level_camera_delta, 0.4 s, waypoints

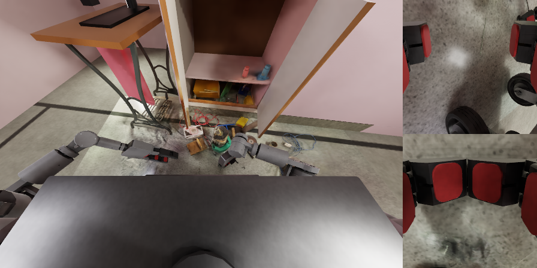R 197 932 290, 0 100 1, -83 0 -56, 1. L -222 773 288, 69 73 6, 73 -68 -6, 106. Base. Camera 931, 0 84 54, 100 0 0

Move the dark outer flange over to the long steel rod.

R500500490499501499499 L500500500500501500500 B500500501
